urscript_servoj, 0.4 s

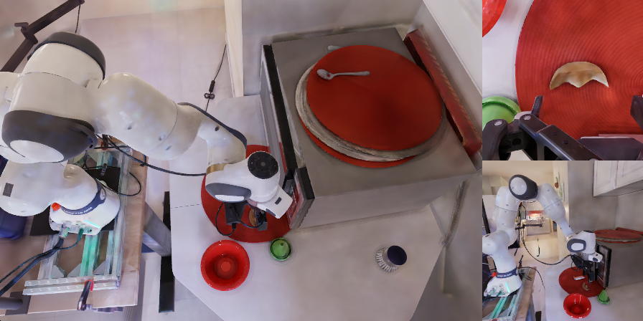R joints -10 22 3 -131 -2 153 -8, 526 -63 69, 0 1 -100, -6 100 1, 88. Camera 459 -368 1028, 3 46 -89, 100 -8 -1
servoj([-0.1723, 0.3758, 0.0459, -2.2923, -0.0282, 2.6763, -0.1395])
rq_move(0)

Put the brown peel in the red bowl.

servoj([-0.1669, 0.4260, 0.0401, -2.2779, -0.0331, 2.7121, -0.1430])
